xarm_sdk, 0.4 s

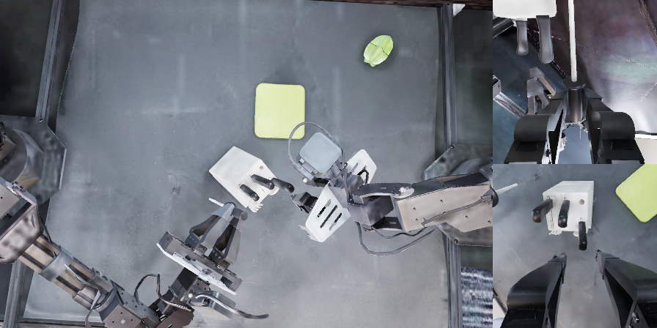R -40 -102 189, 23 51 -83, 80 -58 -14, 30. L -89 9 211, 84 -54 9, 39 71 59, 15. Camera -164 -12 973, 20 1 -98, 6 -100 1
right.set_servo_cartesian([-39.9, -101.8, 188.6, -170.2, -32.9, 48.7])
right.set_gripper_position(396)
left.set_servo_cartesian([-88.9, 9.5, 211.2, 81.2, 53.2, 50.2])
left.set_gripper_position(195)

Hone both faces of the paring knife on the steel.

right.set_servo_cartesian([-36.8, -104.7, 179.5, -171.8, -32.2, 49.2])
right.set_gripper_position(405)
left.set_servo_cartesian([-88.8, 9.5, 211.5, 81.3, 53.2, 50.1])
left.set_gripper_position(0)
